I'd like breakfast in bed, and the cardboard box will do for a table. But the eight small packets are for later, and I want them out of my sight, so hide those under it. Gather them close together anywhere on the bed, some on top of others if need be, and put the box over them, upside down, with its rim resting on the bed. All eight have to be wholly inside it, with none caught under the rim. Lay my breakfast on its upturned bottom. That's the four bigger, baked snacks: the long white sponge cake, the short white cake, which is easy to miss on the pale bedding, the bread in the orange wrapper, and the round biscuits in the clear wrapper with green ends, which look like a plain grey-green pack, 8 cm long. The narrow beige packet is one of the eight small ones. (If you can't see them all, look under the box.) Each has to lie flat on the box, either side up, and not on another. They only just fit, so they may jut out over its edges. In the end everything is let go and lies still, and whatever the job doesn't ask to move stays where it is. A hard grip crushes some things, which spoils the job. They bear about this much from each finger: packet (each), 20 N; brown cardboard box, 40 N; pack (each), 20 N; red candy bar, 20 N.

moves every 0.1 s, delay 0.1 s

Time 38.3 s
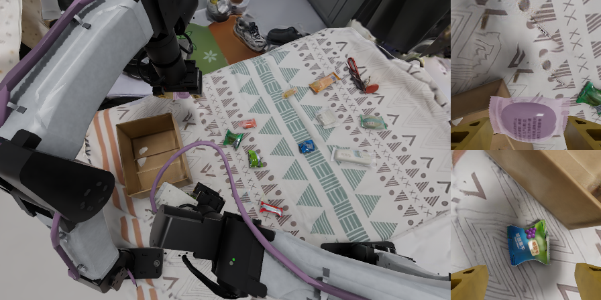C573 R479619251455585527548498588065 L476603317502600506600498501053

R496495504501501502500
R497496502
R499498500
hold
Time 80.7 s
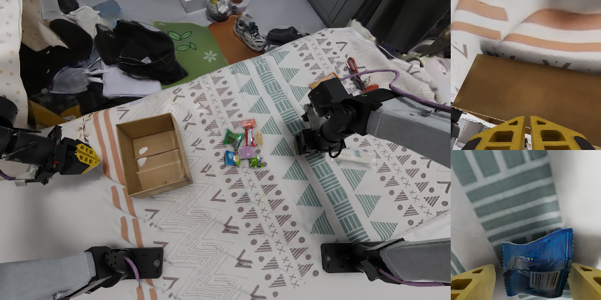C573 R568638292504600501599496511053 L426611275554584496470523592004

R500504498499500499495
R500503498499500500495
R499503498499500500495
R499503498499500500495
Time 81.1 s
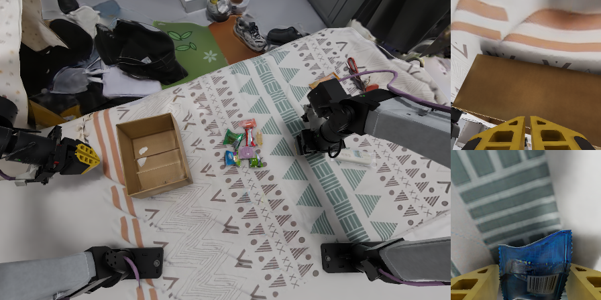C573 R569638292505600501599495511046 L426611275554584496470523592004

R499503498498500500495
R499503498498500500495
R499503498498500500495
R499503498499500500495
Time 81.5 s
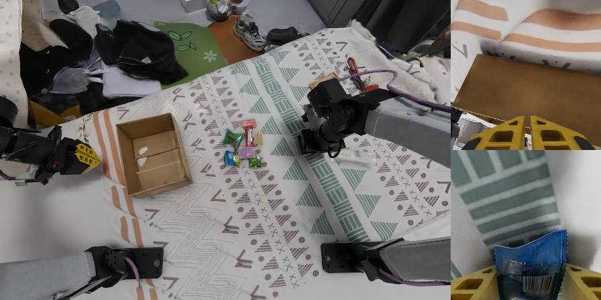C573 R569638292505600501599495511041 L426611275554584496470523592004

R500503498499500500495
R500503498499500500495
R500490498499500500508
R499476498
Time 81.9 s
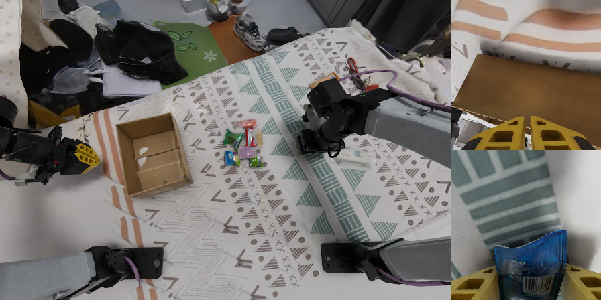C573 R569638292505600501599495511040 L426611275554584496470523592004

R486455500
R472436505
R446442509
R430459505
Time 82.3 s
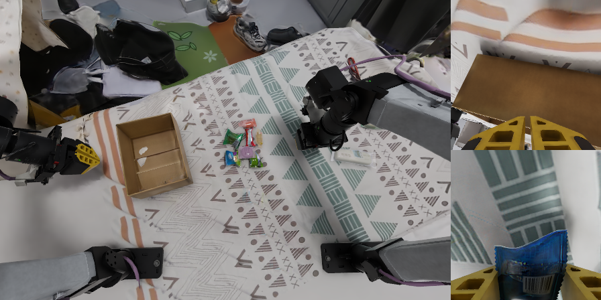C573 R560624296504600503599496513040 L426611275554584496470523592004

R423481500497503499500
R423492499495505498500
R431492502497506499500
R437488504500506499500
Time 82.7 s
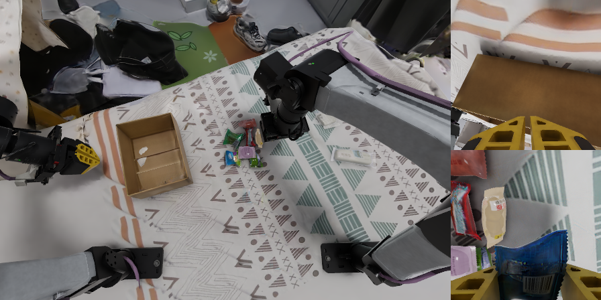C573 R530623298504600499599497515040 L426611275554584496470523592004

R454490502500506499500
R468494500500505499500
R487494496499505498500
R497492496500504498500
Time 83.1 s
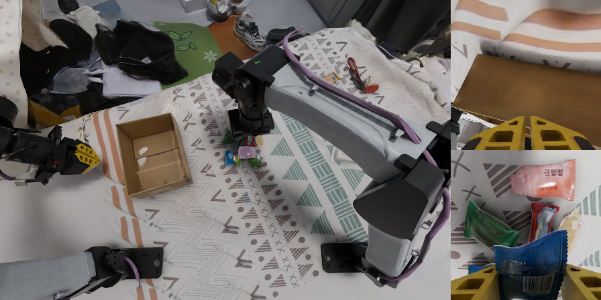C573 R518625299504600498599496513040 L426611275554584496470523592004

R501488498501503499500
R500486500
R499487500
R498487501
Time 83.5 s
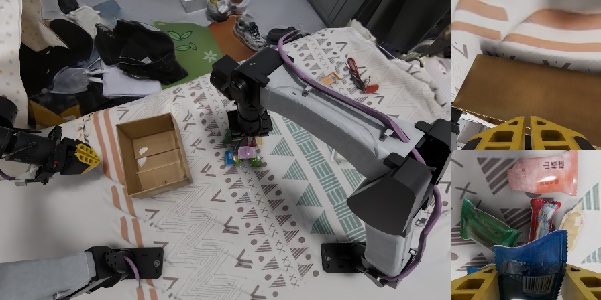C573 R519625298505600497599495511040 L426611275554584496470523592004

R499488501
R499490501
R500493500
R501495500
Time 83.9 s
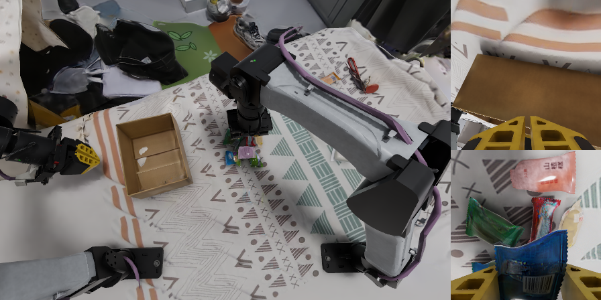C573 R519623298505600498599495510040 L426611275554584496470523592004

R500495501
R500495501
R500495501
R500496501
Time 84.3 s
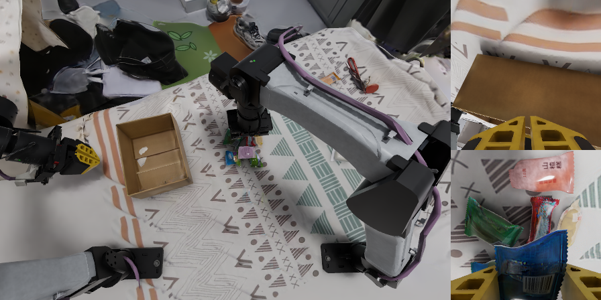C573 R519623298506600498599494510040 L426611275554584496470523592004

R500496501
R500496501
R500497500
hold
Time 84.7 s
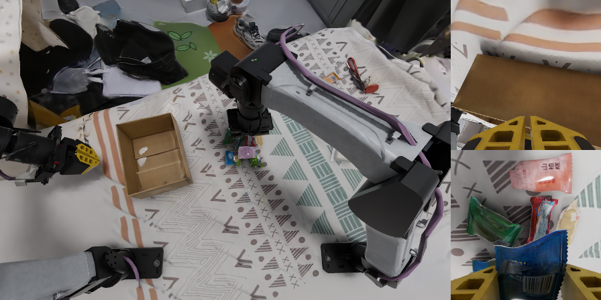C573 R519622298505600499599495510040 L426611275554584496470523592004

hold
R500502500
R500502500
hold
R500502500
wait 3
R500513500
R500524500
R500530500
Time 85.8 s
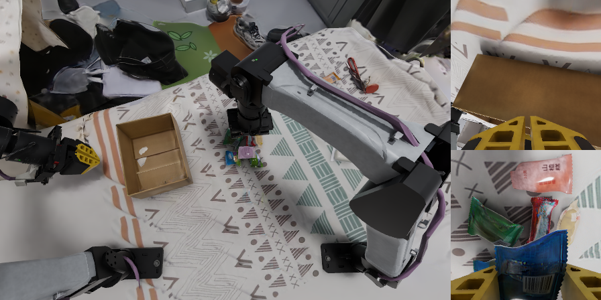C573 R519625298506600498599495510040 L426611275554584496470523592004

R498528502
R496518504
R496511504
R497505503501500501514
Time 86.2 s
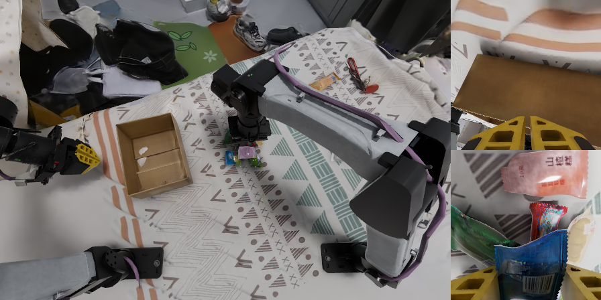C573 R519631298505600499599495510040 L426611275554584496470523592004

R498503502500500501510
R500501500500500500505
R500499500
R502487500
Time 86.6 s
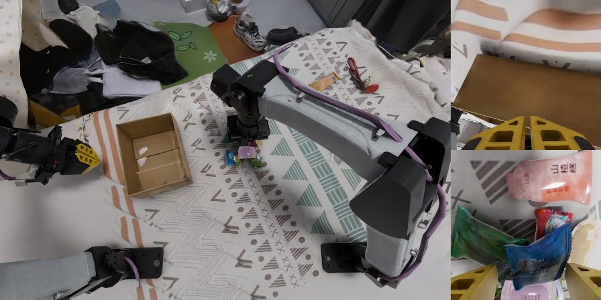C573 R519631298505600499599495510051 L426611275554584496470523592004

R504474500
R524471503
R546473505500501501500
R566486506499504502500
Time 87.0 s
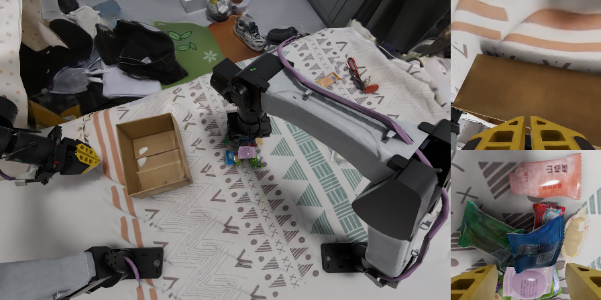C573 R522625298504600500599496510051 L426611275554584496470523592004

R575498511499507504500
R555522512500506505500
R532540509500502505500
R508543507501499505500
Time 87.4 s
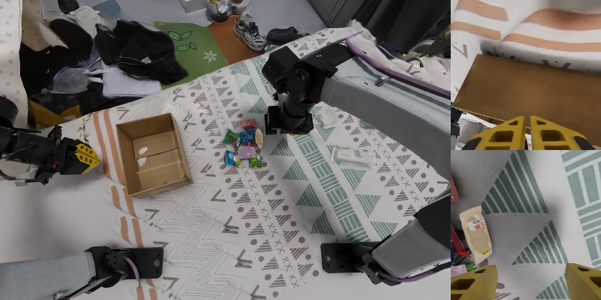C573 R546628300504600497600496499051 L426611275554584496470523592004

R495538506502497505500
R487524509502498505500
R484517506501498503500
R483514503
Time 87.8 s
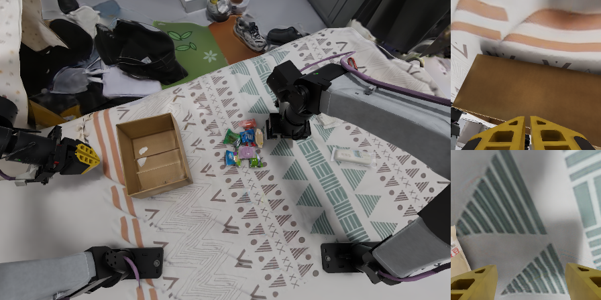C573 R545634301500600500600500500051 L426611275554584496470523592004

R481512500
R485509501
R490508502
R499498501
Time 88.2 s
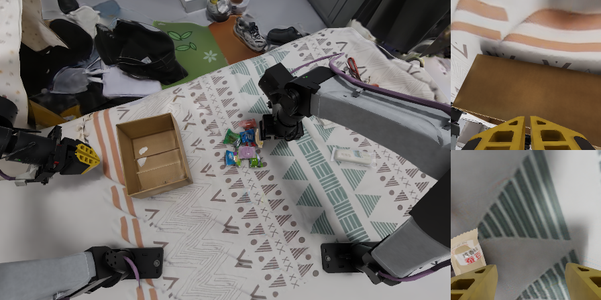C573 R541635301500600501600500503051 L426611275554584496470523592004

R504488501497501500500
R498467500499496508495
R491449499501491516495
R472447496506479529495
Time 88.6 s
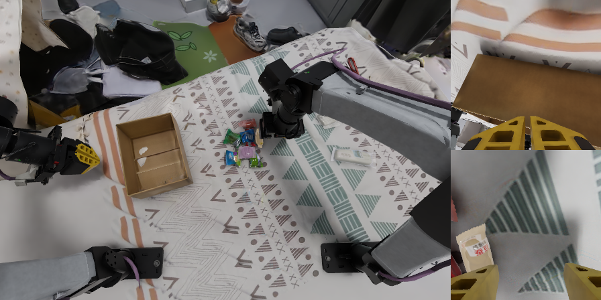C573 R540629301496600501600504505047 L426611275554584496470523592004

R454451495512469539495
R442470493517460543495
R437486493520455544495
R434492496525453544495
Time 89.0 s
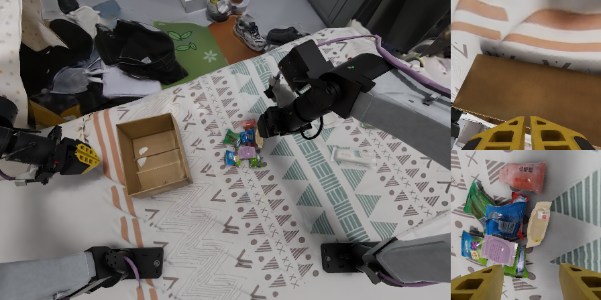C573 R529618297461592506587535535040 L426611275554584496470523592004

R432488500531452546495
R431479502537452547495
R430472501541452548495
R430471499544451548495
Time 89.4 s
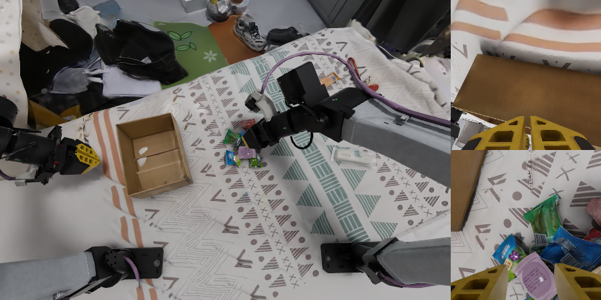C573 R513618296427568502546547575033 L426611275554584496470523592004

R433478495544451546495
R435487491541453542495
R436488487539455540495
R445489490532465533495
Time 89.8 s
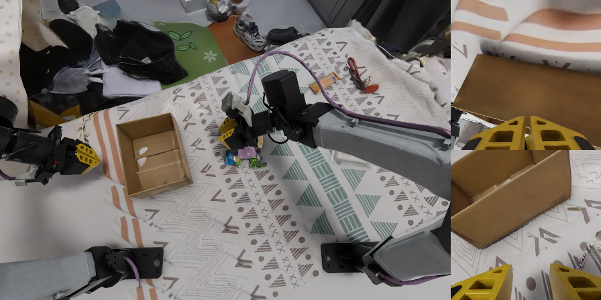C573 R494617295409539485495524597026 L426611275554584496470523592004

R457490492525475526495
R476493494515485517495
R488495497509491511495
R495497499505494508495
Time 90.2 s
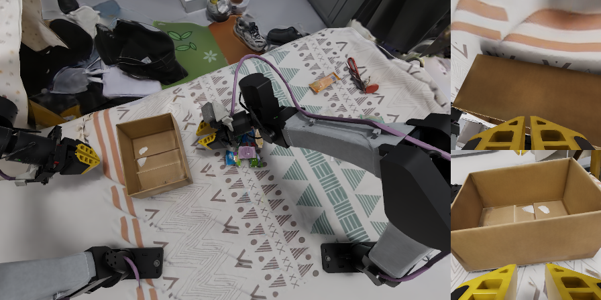C573 R484615293407526475475504597019 L426611275554584496470523592004

R496499500504495506495
R497502499502495504495
R498503499501496503495
R498504499501497503495
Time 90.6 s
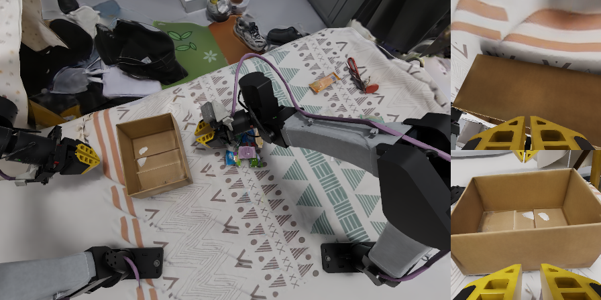C573 R483614293407524473473500596012 L426611275554584496470523592004

R499503499500498502495
hold
hold
hold
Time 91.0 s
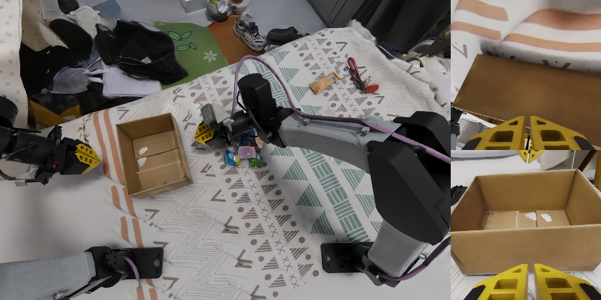C573 R483615292407522471471499596004 L426611275554584496470523592004

hold
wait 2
R497512500494500494500 L504513502500500498500
R493524499487499489500 L508526503501500496500
R486537496482498484500 L515539505501499494500
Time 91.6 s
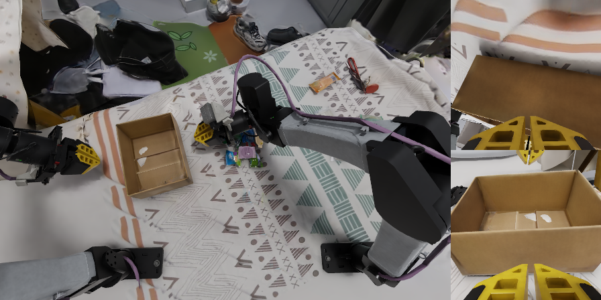C573 R481616294407523471470502596004 L426613275554584496470523592004

R482548489478498481500 L521545509502498493500
R482539485482498485500 L523535513502498495500
R484527484488500489500 L522523516503498497500
R488511489493501493500 L517510516503497498500
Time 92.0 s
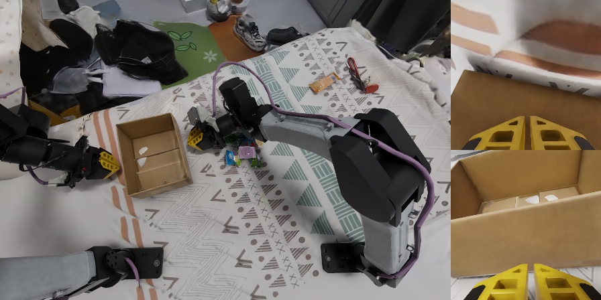C573 R475627291412529463468521592004 L433624275557582496472524593004

R489502494496502496500 L514505512501497498500
R491499496498502497500 L511502507500497498500
R492500495498503497500 L511500505499497498500
R495502496499502497500 L509499503499497497500
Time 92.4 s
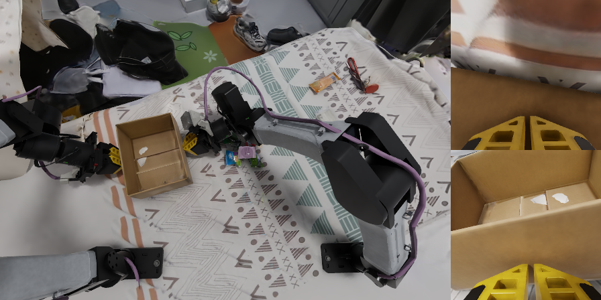C573 R473627289412529462468524592004 L435625278557582498470523593004

R495501497499502497500 L508499502500498497500
R495501496 L508499502500499497500
R495502496 L508499502501499497500
R495501496 L508499502501500497500
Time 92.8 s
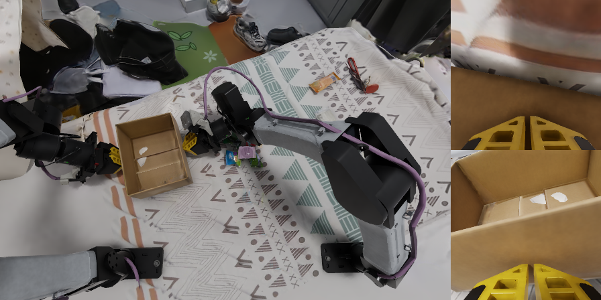C573 R473627289412529463469525592004 L435625278557582498469524592004

R495501496 L508499502501500497500
R495501496 L508499502500500497500
R496501496 L508499502500500497500
R496500495 L508499502500500497500
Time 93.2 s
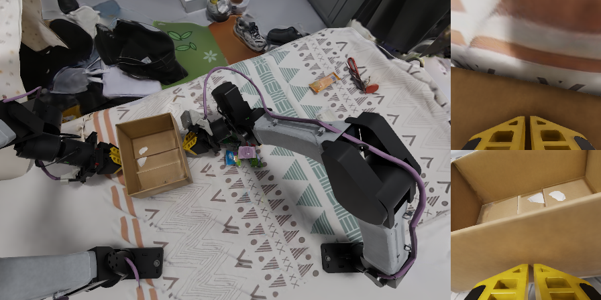C573 R473627290412530464471526592004 L435625278556583498469523592004

R496500495 L507499502501500497500
R496500495 L507499502501500497500
R496500495 L507499502501500496500
R496500495 L507499502501500496500
R496499495 L507499502501500496500
R496499495 L507499502501500496500
R496499495 L507498502501500497500
R496499495 L507499502501500497500
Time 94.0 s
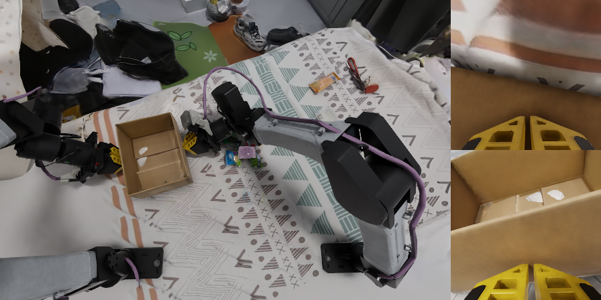C573 R473627290412531464472526592004 L435625278556583498468523592004

R495498493 L509498502501500496500
R493497492 L510497502501500496500
R493491492 L510491503501501496500
R494485492 L510485503500501496500
R494473492 L510472503500500496500
R493460492 L510461502500500496500
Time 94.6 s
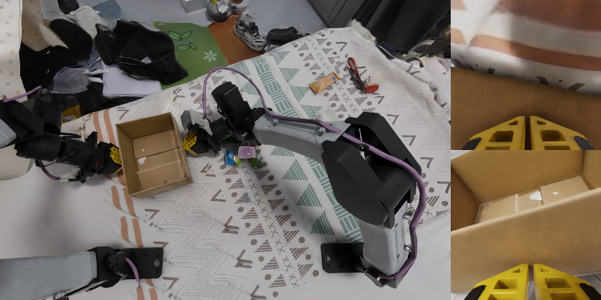C573 R473628290412532465474528592004 L436624279555583498469523592004

R493445491508500504500 L509450503507503497500
R493430490515502508500 L508444501512505498500
R494420489524506511500 L508446501517510499500
R496419487529509512500 L508449503521515499500
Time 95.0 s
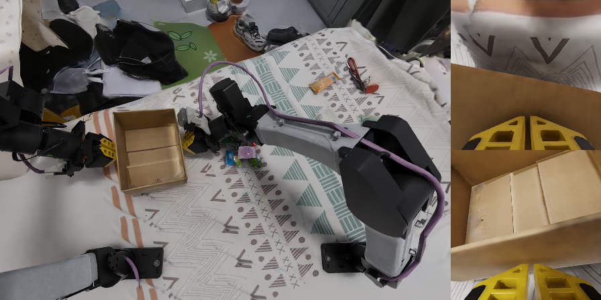C573 R473619289412538473480522595004 L436610281552585506471511595004

R496423489536512512500 L508452506527520498500
R495425492542515512500 L509454508532523498500
R495430497546512512500 L511458509536521497500
R495432502549509511500 L511461509538518496500
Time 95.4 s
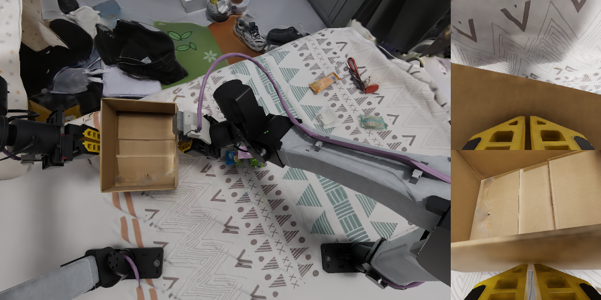C573 R474606284410544498494493600004 L436597284550584521490482598004

R496440508546504511500 L512470509535513495500
R497447509542500511500 L513480507531509494500
R498453508537497511500 L514487507526507493500
R497455505534495511500 L513488508524506493500
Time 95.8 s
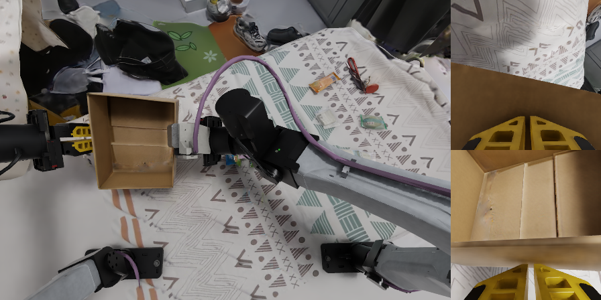C573 R476601287412544517498461592004 L438592285552575541498453588004

R497453502532494512500 L512487511523505494500
R497451501530493512500 L512487511522504494500
R497451500528492513500 L511487511521504495500
R497451499527491513500 L511487511519503495500
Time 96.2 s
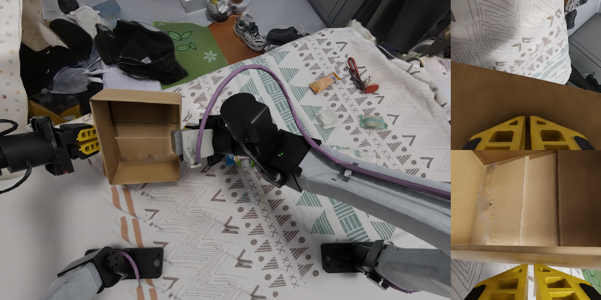C573 R478601290413543526496443582004 L440591287554565554500436577004

R497451499526490513500 L512487511518503494500
R498451500525489513500 L513488510517503493500
R498451501524488514500 L514489509516504493500
R499452501523487514500 L515488508516505492500
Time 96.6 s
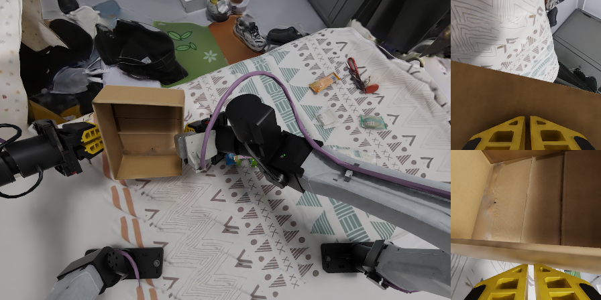C573 R479601292413540529494433574004 L441591289554557562497428569004

R498453499523486514500 L514489508516507491500
R498455498522484514500 L514489507516508491500
R498458496522483513500 L514488507517509491500
R497461494521482513500 L513487506517510491500
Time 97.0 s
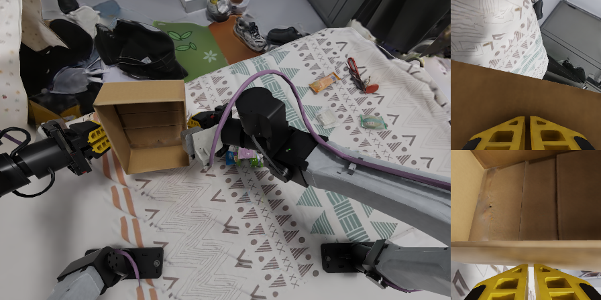C573 R482598297411534532493424564004 L444592290559547566494422562004

R497467492519481511500 L513485506518511491500
R497472490518481510500 L512483506518512492500
R496477489516481509500 L511485505518512492500
R495481488515481509500 L510487505517512493500
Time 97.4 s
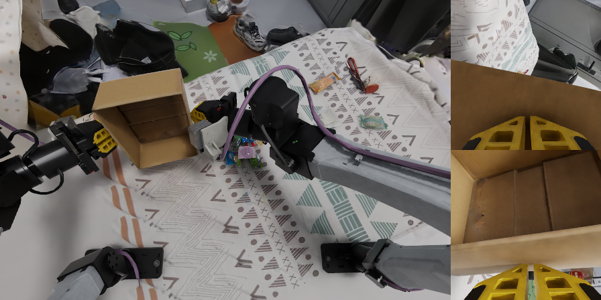C573 R484593301409527531493416553004 L446591292566536566492416553004

R495486488514481508500 L509489504516511494500
R495488488513481508500 L508489504516511495500
R495488487513482507500 L508489504515510496500
R495489486512482507500 L507490504515509497500
